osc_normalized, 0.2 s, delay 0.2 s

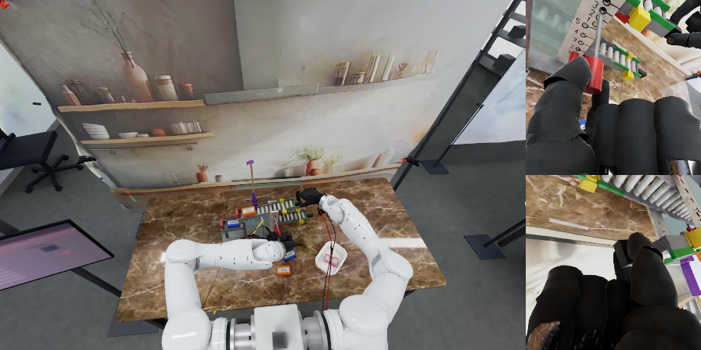R 600 -185 213, -6 78 -62, -100 -8 0, 10, tips 17 -133 202, 20 -152 185, -24 -127 100, -12 -129 91, 9 -120 82. L 446 -67 175, 85 26 -47, 7 -92 -38, 16, tips -18 129 201, -10 148 189, -28 125 101, -16 122 93, 2 118 86. Camera -85 28 1237, 66 -3 -75, -7 -100 -2

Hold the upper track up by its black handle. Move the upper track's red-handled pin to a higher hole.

[-0.001, 0.008, 0.047, -0.051, 0.000, -0.012, 1.00, 0.000, 0.000, 0.000, 0.000, 0.000, 0.000, 0.000, 0.000, 0.000, 0.000, 0.000, 0.000, 0.000, 0.000, 0.000, 0.000, 0.007, 0.047, 0.000, 0.000, 0.000, 1.00, 0.000, 0.000, 0.000, 0.000, 0.000, 0.000, 0.000, 0.000, 0.000, 0.000, 0.000, 0.000, 0.000, 0.000, 0.000]
